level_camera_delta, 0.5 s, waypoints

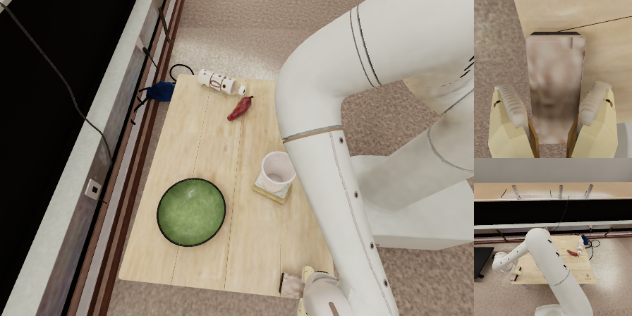R 181 672 -49, 0 100 0, 28 0 96, 89. Camera 703, 0 89 46, 100 0 0

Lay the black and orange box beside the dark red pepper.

R500511500500500500501
